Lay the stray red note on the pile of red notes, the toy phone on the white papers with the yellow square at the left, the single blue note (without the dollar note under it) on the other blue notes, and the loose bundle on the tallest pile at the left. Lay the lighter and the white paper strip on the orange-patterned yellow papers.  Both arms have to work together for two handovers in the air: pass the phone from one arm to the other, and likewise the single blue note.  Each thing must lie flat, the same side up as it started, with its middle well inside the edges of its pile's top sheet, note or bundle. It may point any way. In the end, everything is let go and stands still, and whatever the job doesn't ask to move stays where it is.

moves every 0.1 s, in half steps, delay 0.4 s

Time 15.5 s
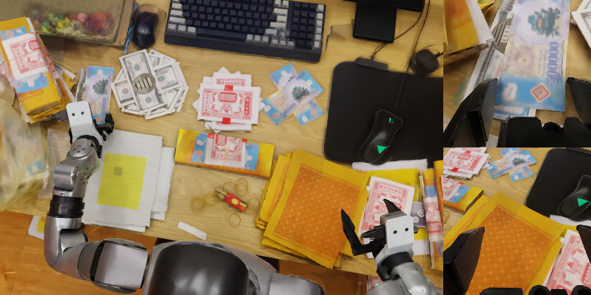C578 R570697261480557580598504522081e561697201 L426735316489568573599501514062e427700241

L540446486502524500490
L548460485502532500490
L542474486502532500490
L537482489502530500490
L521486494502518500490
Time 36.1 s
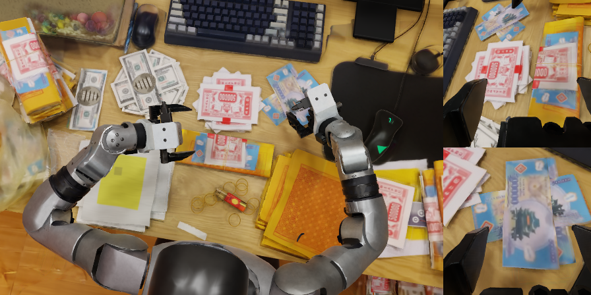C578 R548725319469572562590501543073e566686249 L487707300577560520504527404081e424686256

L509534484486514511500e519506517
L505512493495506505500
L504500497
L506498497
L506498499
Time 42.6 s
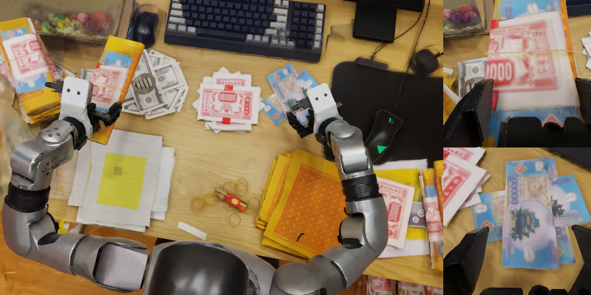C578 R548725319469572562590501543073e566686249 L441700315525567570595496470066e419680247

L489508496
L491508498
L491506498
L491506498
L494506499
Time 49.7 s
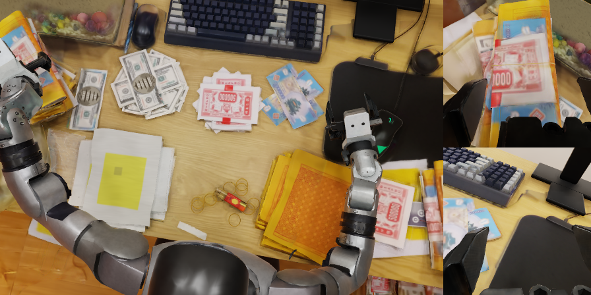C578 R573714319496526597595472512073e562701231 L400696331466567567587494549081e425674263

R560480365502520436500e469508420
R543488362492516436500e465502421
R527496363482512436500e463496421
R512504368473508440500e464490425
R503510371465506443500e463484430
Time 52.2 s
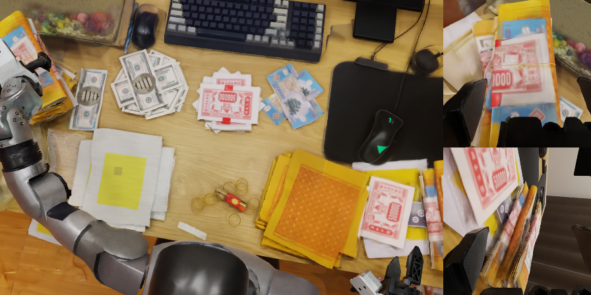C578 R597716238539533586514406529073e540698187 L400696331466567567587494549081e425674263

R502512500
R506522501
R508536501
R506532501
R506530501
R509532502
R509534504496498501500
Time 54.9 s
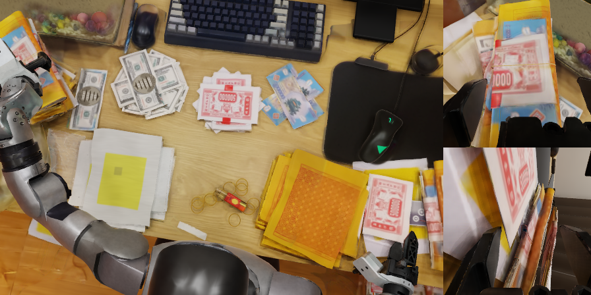C578 R602727247538533586515406530047e546703195 L400696331466567567587494549081e425674263

R502492502500500500478
R503490504500498498485
R503494504
R502496502
R502486502
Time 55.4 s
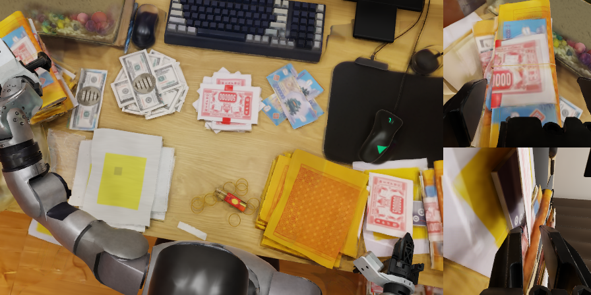C578 R601725247538533586515406530010e546703195 L400696331466567567587494549081e425674263

R502474502
R502470502
R503466504
R503466504
R503468504
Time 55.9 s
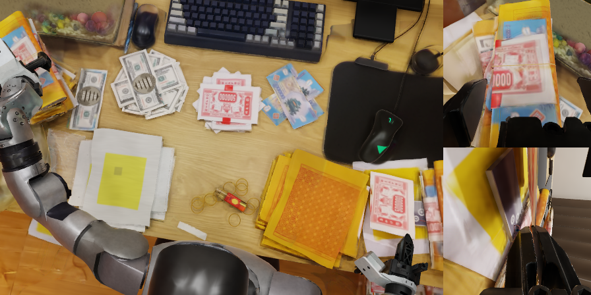C578 R602724247538533586515406530002e546703195 L400696331466567567587494549081e425674263

R503478504
R502488502
R502494502
R502496502
R502496502
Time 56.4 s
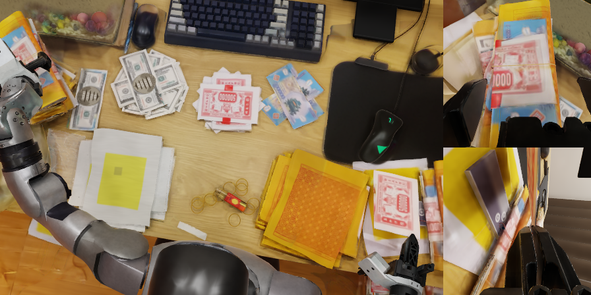C578 R602718247537533587515406530002e546702193 L400696331466567567587494549081e425674263

R502496502
hold
hold
hold
hold
R501500504e500502502
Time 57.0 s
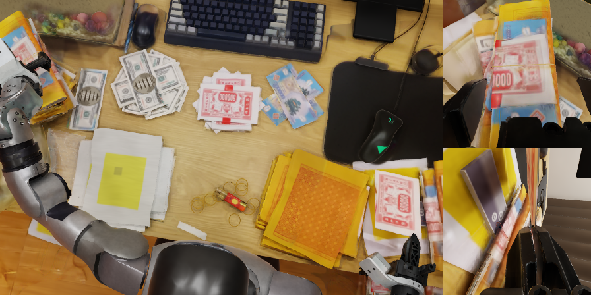C578 R602717247537533587514406530002e546701193 L400696331466567567587494549081e425674263

R499500514504498501499e501504506
R495500527507498503499e504504509
R491502540509494504499e506506511
R486498556511492506499e509508517
R482498568514490508499e510510521
R476496580514490510499e511512524
R468492591516488509499e513512528
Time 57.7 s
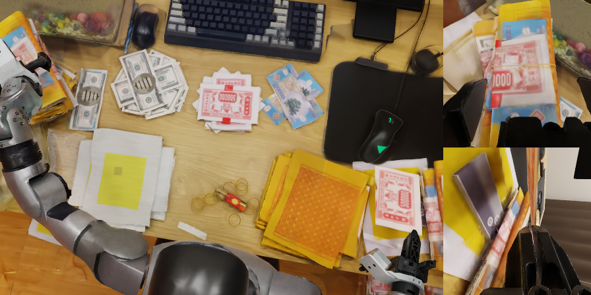C578 R602716250537531588515405528002e546702194 L400696331466567567587494549081e425674263

R461490599518486511499e514512532
R453488606518484511499e517512537
R443486610519482513499e516510542
R433482612519482513499e516510544
R423480612519480513499e517508546
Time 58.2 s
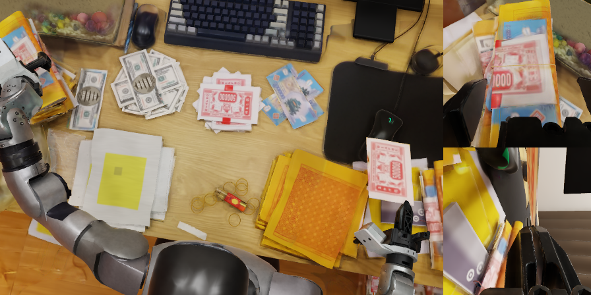C578 R598715266529523593518403519002e549704200 L400696331466567567587494549081e425674263

R413476612517480513499e515506548
R404476607515478514499e516506552
R396474599512478512499e514504552
R389476590510478510499e512500553
R381476581508478509499e512498555
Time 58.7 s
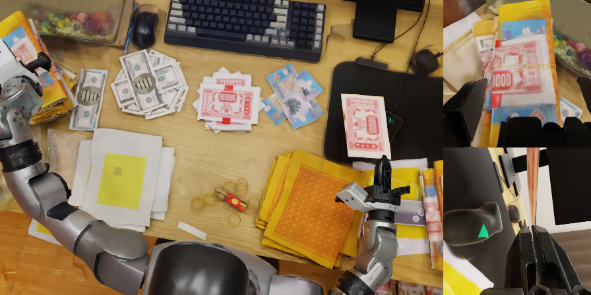C578 R585711290515512598525404507002e553706209 L400696331466567567587494549081e425674263

R377480572505478507499e512496555
R377482561503478504499e510492555
R377490549500478502499e508490555
R381494536498480498499e508488551
R385500526497480494499e507486550
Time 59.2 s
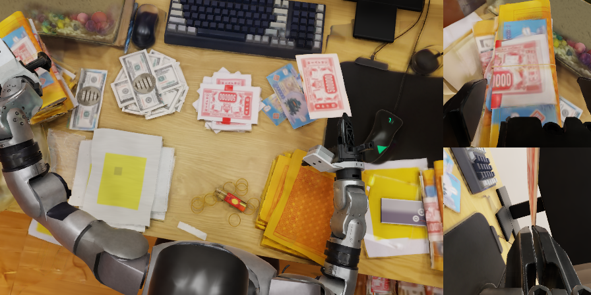C578 R563705311499504600532406504002e556706220 L400696331466567567587494549081e425674263

R393502518496482491499e505484550
R402508508496484489499e505484548
R413514500495488485499e504482544
R424516494495488483499e504480542
R435516492496490480499e503480540
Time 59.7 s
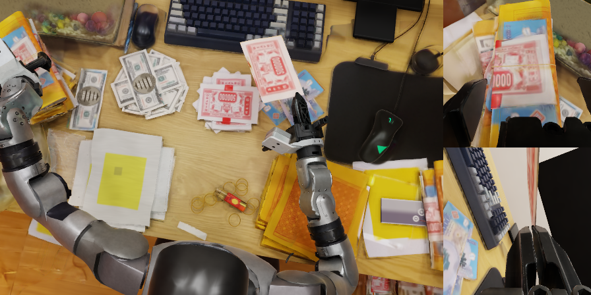C578 R539704320484506599531406511002e559704231 L400696331466567567587494549081e425674263

R447518488496492478499e503480536
R459520485498494476499e502480534
R469518485500494476499e502480530
R477516486502496475499e501480528
R485510486502496477499e501480526
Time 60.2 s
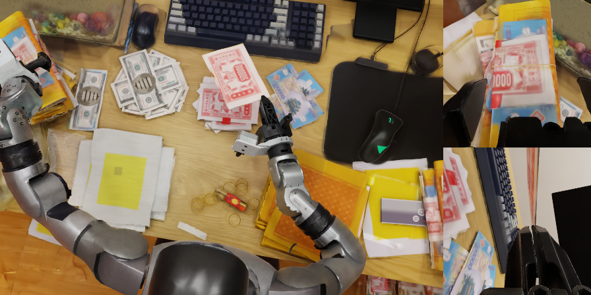C578 R523709319476515596519404520002e560700240 L400696331466567567587494549081e425674263

R492506489504498479499e502482524
R494504491505498481499e502484520
R495500495505498483499e499486518
R497494496507498484499e501488514
R498490500508498488499e500490512
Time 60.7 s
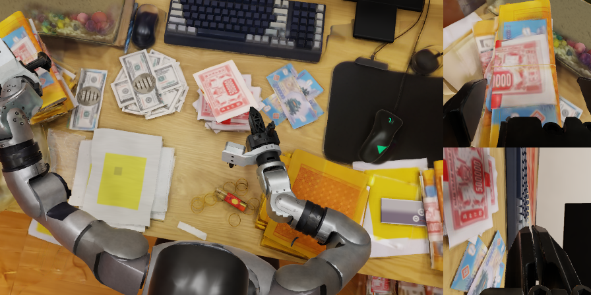C578 R519716315477525594502403526002e561696245 L400696331466567567587494549081e425674263

R497484505509498492499e500492510
R493480507509496496499e499494508
R491478508510496498499
R492478510510496498499
R492478510510498498499
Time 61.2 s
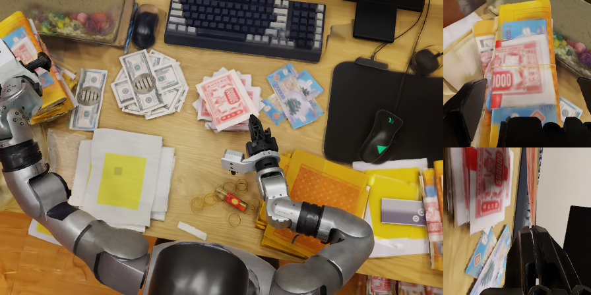C578 R519719312480529594491404528002e562693247 L400696331466567567587494549081e425674263

R493482507508498499499
R497488505
R499492504
R498496502
hold
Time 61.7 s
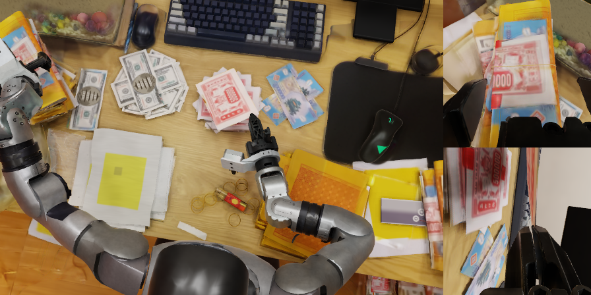C578 R519718312479527594490404526002e562693248 L400696331466567567587494549081e425674263

hold
hold
hold
R500512500
R500524500
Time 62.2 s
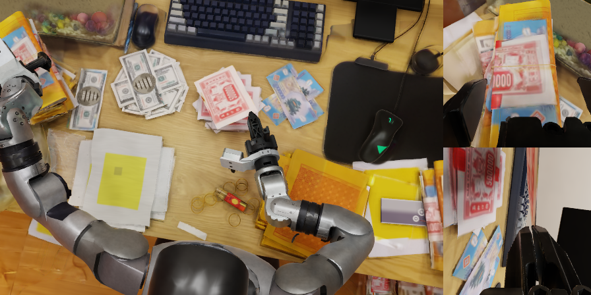C578 R518717313479525594489403524002e561693248 L400696331466567567587494549081e425674263

R502534500
R502530498
R502528498
R500530498
R500524498
R501516496
R500508498496500503540
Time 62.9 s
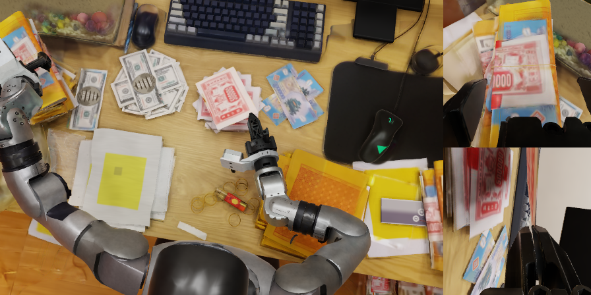C578 R519721313480525595489403523002e560695248 L400696331466567567587494549081e425674263

R498508500496500503540
R502510491488500500535
R507510484481502497515
R505508483481502497505
R505510481481502497500
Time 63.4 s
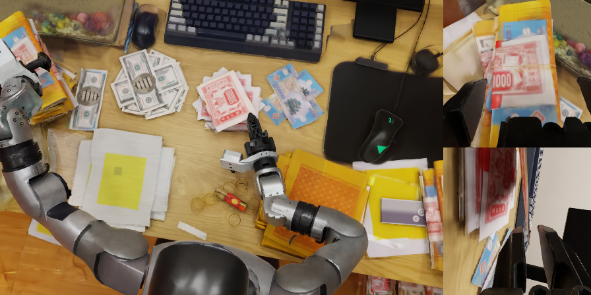C578 R518723313479525595489403523022e560696247 L400696331466567567587494549081e425674263

R508510478479502498500
R509510480481500497500
R508500478484500499512
R508490476484500499512
R505488481488500500507
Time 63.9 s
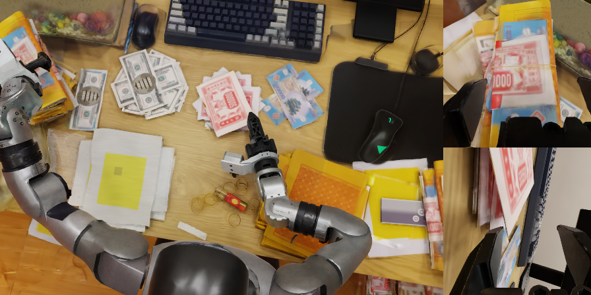C578 R520724311481535592487406533047e561694248 L400696331466567567587494549081e425674263

R501486482492500501512
R503482485494500501512
R505476485496500501506
R502486489
R501496494
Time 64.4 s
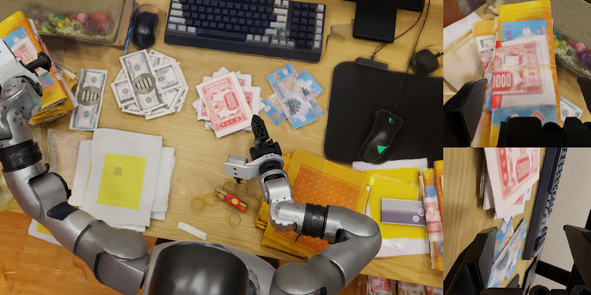C578 R521722307481543588485410541061e564690248 L400696331466567567587494549081e425674263

hold
hold
R506500501500502498500e502496500
R523500506499502492500e509486496
R551502513497502482500e521472490
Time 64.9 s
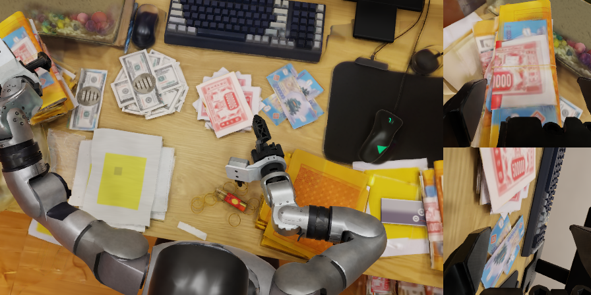C578 R522719306481545588486411542069e566687248 L400696331466567567587494549081e425674263

R579502518495504474500e531458482
R600496522495506471500e534446475
R620486520492510467500e535438469
R639476515489512465500e533430459
R648464507489516465500e528426452
R654452496490518467500e521426447
R647444483489520472500e512432445
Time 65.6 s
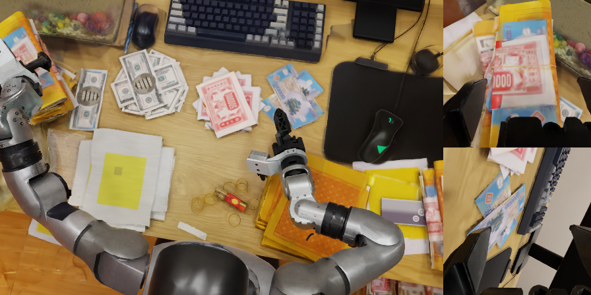C578 R538717309493548587472415544069e571679244 L400696331466567567587494549081e425674263

R641438472489522476500e505438442
R622438467490522479500e498446447
R604440466493520485500e496456454
R580454469494518489500e493468465
R554476474495512495500e496482476
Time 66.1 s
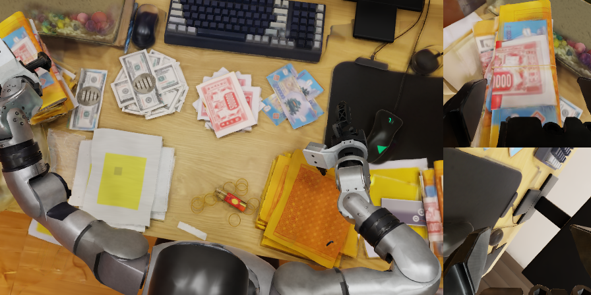C578 R571707309518552583456428554069e576663234 L400696331466567567587494549081e425674263

R528486489498508498500e498492488
R517496493498506502500
R512496498
R511500496
R513498495
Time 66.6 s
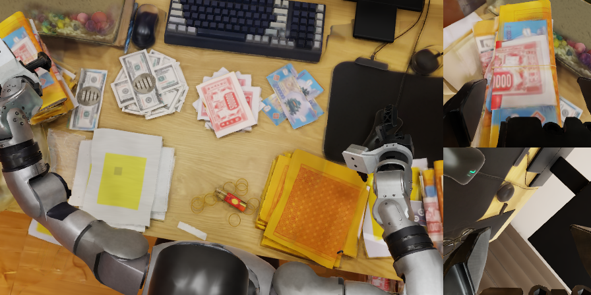C578 R589696303532553579454436562069e575655225 L400696331466567567587494549081e425674263

R514498497
R510496498
R506498499
hold
R507508495496504501500e500500500
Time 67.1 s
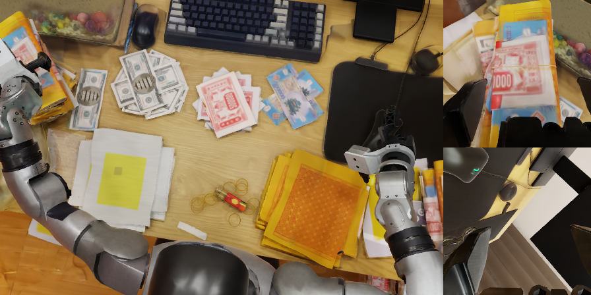C578 R590696303533553578455436563070e575654225 L400696331466567567587494549081e425674263

R523532480483510505500e500502502
R545564455466520512500e503506504
R556592429449528522500e503510506
R559606404438536530500e503512506
R553598389435538534500e503514507
R542586376436538536500e503514507
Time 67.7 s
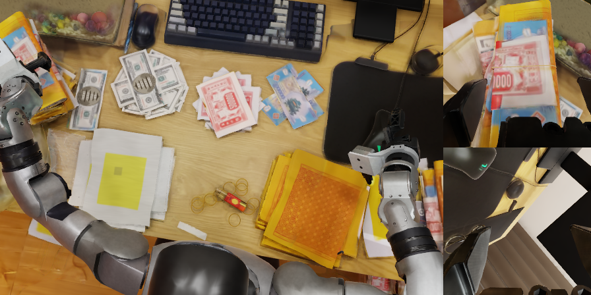C578 R593698300536558573459439568070e575655225 L400696331466567567587494549081e425674263

R528570375440534538500e503514506
R515552383447530534500e503512504
R507536397455524531500e503512504
R501522416466518525500e502510502
R500512443477510517500e500506502
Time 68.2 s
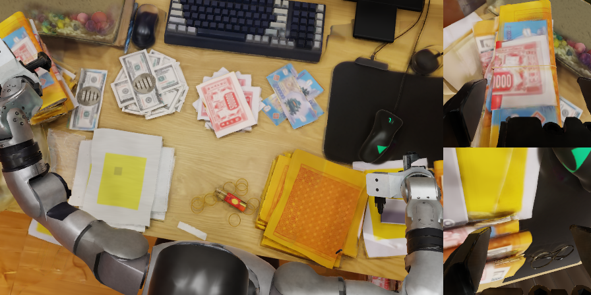C578 R605719278533590528492473596070e576657226 L400696331466567567587494549081e425674263

R499506472489504508500e500502502
R500504488495502505500
R498504490
R501502494
R499502494
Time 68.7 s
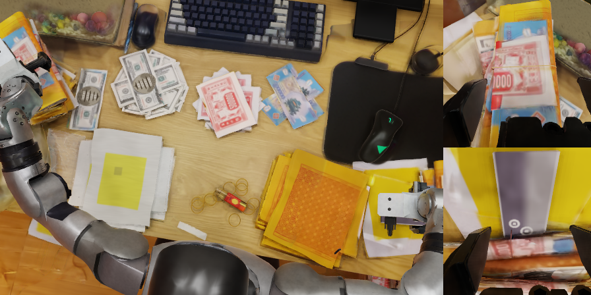C578 R606724260517598500508499600070e576659226 L400696331466567567587494549081e425674263

R499502494
R499502496
hold
hold
hold
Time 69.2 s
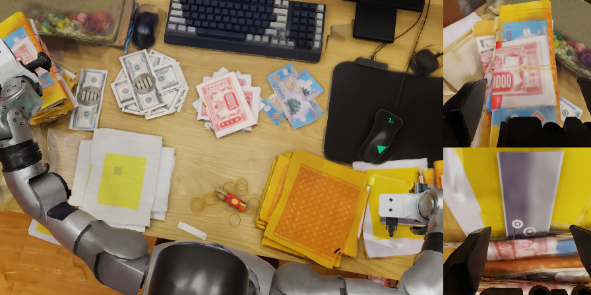C578 R606725260516599498509500600070e576660227 L400696331466567567587494549081e425674263

hold
R504512499
R510522500
R516528499
R518522497
R517524495
R517526493
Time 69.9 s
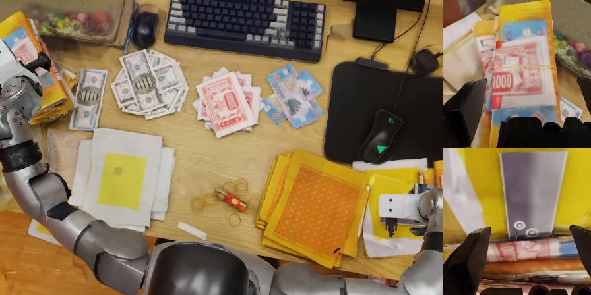C578 R606726259515599497509501600070e576660227 L400696331466567567587494549081e425674263

R515524493
R513518494
R509518492
R507514493
R505508493
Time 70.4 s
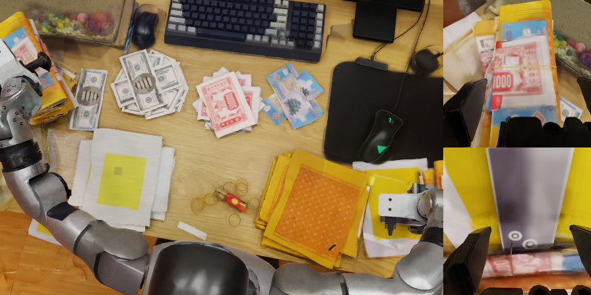C578 R608732260514599498510500600070e577665230 L400696331466567567587494549081e425674263

R505502493497500496473
R503502493498500498473
R501502494498500498484
R501502494498500498489
R501502494498500498489
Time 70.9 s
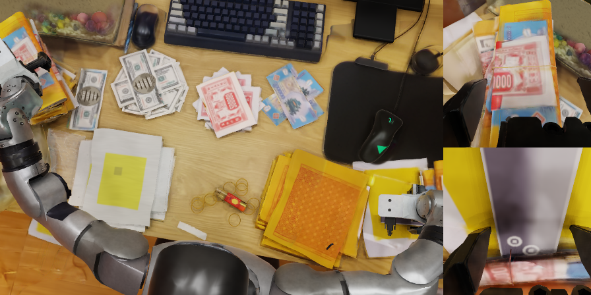C578 R609734260515599499510500600064e577667232 L400696331466567567587494549081e425674263

R501502494498500498489
R499494494
R499484494
R489482498
R481482508
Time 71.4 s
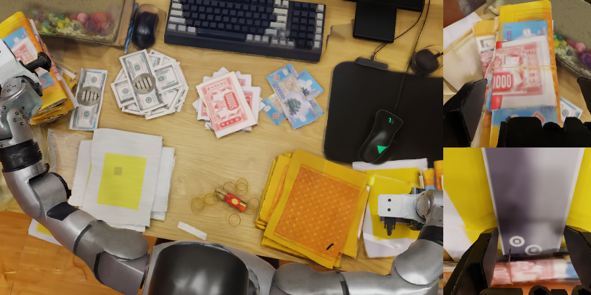C578 R609734260516599499510500600055e577667231 L400696331466567567587494549081e425674263

R476476513
R476472515
R480474514
R483474515
R484468515
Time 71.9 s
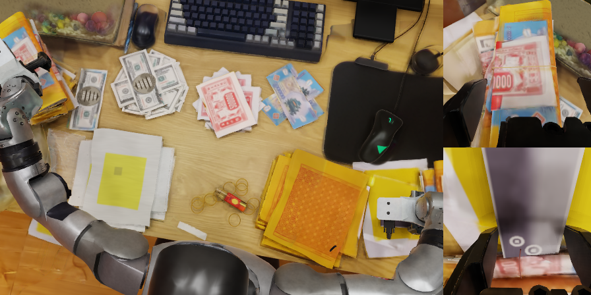C578 R608732258517598496509503600055e577664229 L400696331466566567587494549081e425674263

R484464515
R486470513
R484472513
R482468513
R480464514
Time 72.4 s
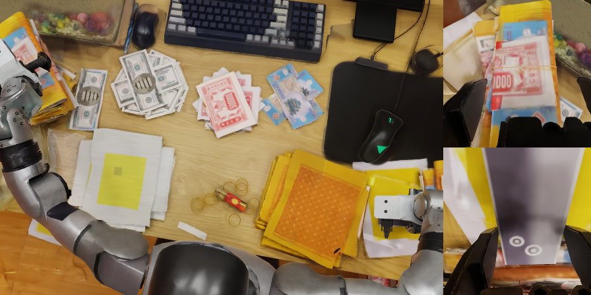C578 R605727258517598496510503600054e576660226 L400696331466566567587494549081e425674263

R480464514
R480466514
R484476513
R488486512
R492490512
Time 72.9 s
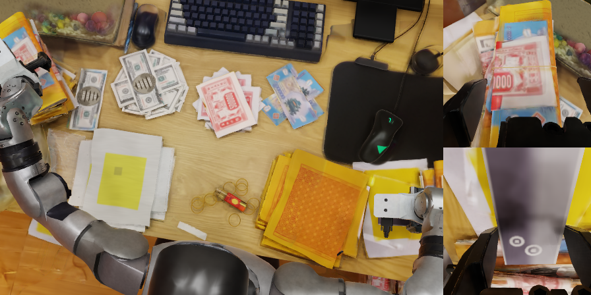C578 R602721258517598495510503599054e576656224 L400696331466566567587494549081e425674263

R496492513
R496492513
R496492513
R496492513
R496494509
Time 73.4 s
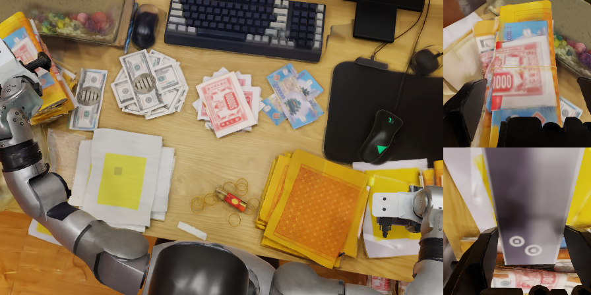C578 R601718259517598495510503599054e575654223 L400696331466566567587494549081e425674263

R499496506
R498498502
hold
hold
hold
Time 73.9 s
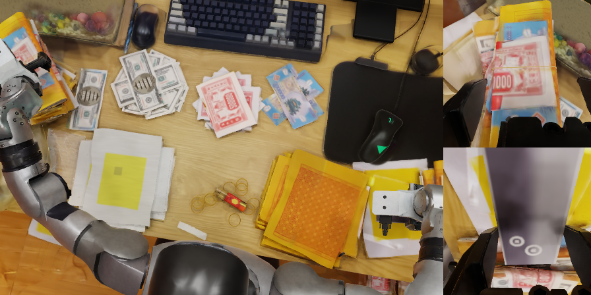C578 R600717260516599497510501600054e575654223 L400696331466566567587494549081e425674263

R496502509502500502490e501502504
R482504532507498505490e502508512
R459506565514498510490e504514524
R432506594521496514490e505518538
R408498617524496518490e503518550
R387490623524494520490e497518562
R370480620522492522490e492512569
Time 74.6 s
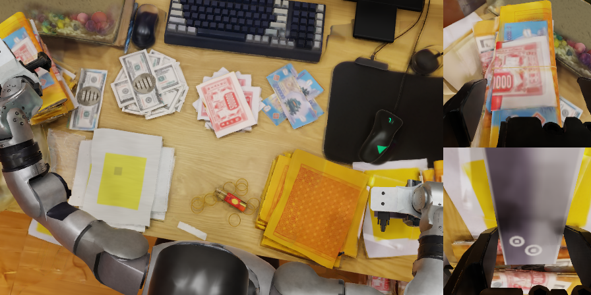C578 R598717264515599501509498600054e575655225 L400696331466566567587494549081e425674263

R358468610520492521490e485506572
R349458595515490517490e475498576
R351452574513488514490e469490573
R361450552510486508490e465482565
R378456533507488505490e464478558
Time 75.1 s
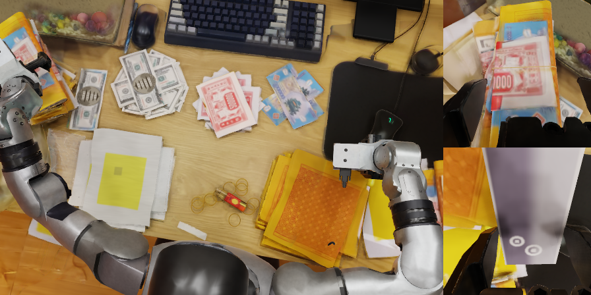C578 R575714290499598520505480598054e575658237 L400696331466566567587494549081e425674263

R398462519504490501490e464478547
R424472508502492500490e470482534
R454482503502494498490e480488522
R478490500e490494510
R490494502
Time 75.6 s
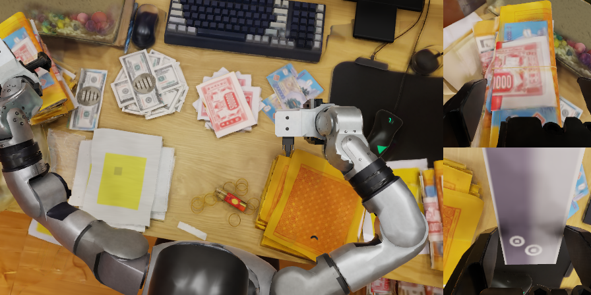C578 R544704305488595528497472596054e568656251 L400696331466566567587494549081e425674263

R493494503
R493494503
R493494503
R493494503
R494494503
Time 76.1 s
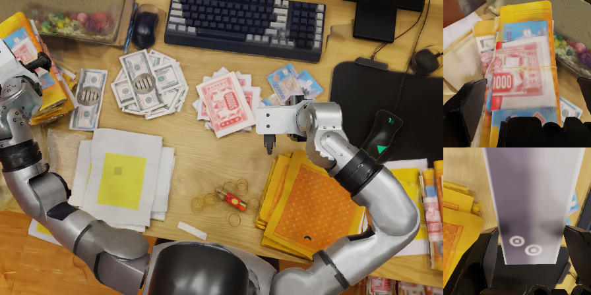C578 R537701305488595527495472596054e565654255 L400696331466566567587494549081e425674263

R496496503
hold
hold
hold
L507498507502504502500e500502500
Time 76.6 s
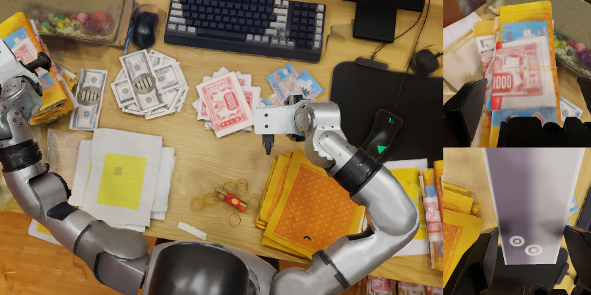C578 R536701305488595528494472596054e565654256 L400696331466566567587494549081e425674263

L526492522507514507500e502504502
L559480544515530514500e505506507
L597474561520548521500e508510511
L641472569523564524500e513512516
L685466567529580527500e515512517
L729468549531596527500e518512519
L763478516531610527500e518514519
L784488472529620523500e520514521
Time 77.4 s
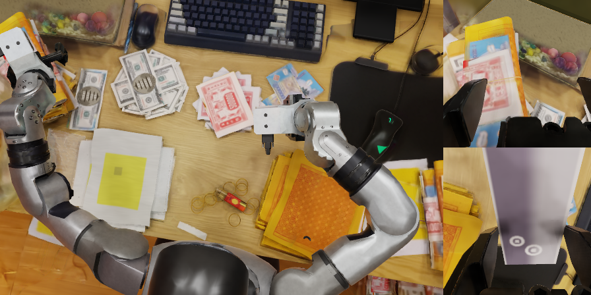C578 R536701306488595528494471596054e565654256 L412693339477558578595498530081e426676264

L786500420526624520500e520514519
L770510375521624516500e522512518
L737516340519620513500e519510517
L691518326514610512500e519510515
L642518331512596508500e517508513
